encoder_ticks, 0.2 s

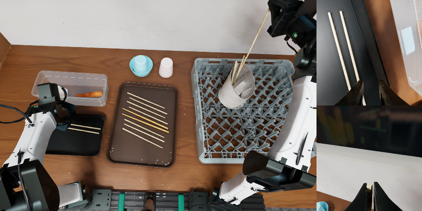R joints -20 103 127 -31 -41 -2, 487 -312 524, 93 35 -10, 35 -94 -2, 5. L joints 15 84 54 -39 -2 -57, 309 349 108, 35 15 -93, 90 -32 29, 16. Camera 8 -4 869, 43 -2 -90, 2 -100 3
1826,3218,3496,1694,1582,2022,5,2218,3001,2664,1605,2029,1399,16

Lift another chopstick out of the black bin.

1804,3245,3528,1685,1548,2014,0,2247,3138,2700,1580,1981,1319,17
